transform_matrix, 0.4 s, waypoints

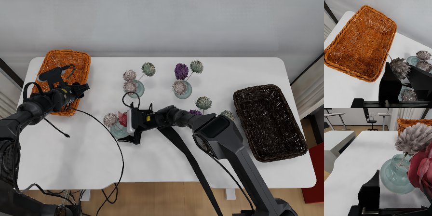R 320 164 30, -9 88 -47, 99 11 0, 80. L 417 320 161, 61 1 -79, 31 -92 24, 38. Camera 3 5 907, 43 0 -90, 2 -100 1
right matrix: -0.047 0.994 -0.094 0.320 0.465 0.105 0.879 0.164 0.884 -0.002 -0.467 0.030; gripper: 0.080
left matrix: 0.726 0.315 0.612 0.417 0.393 -0.919 0.006 0.320 0.564 0.236 -0.791 0.161; gripper: 0.038

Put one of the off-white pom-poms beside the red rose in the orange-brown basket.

right matrix: -0.049 0.994 -0.096 0.320 0.465 0.108 0.879 0.164 0.884 -0.001 -0.468 0.030; gripper: 0.069
left matrix: 0.805 0.202 0.557 0.517 0.184 -0.979 0.088 0.425 0.564 0.032 -0.825 0.105; gripper: 0.027
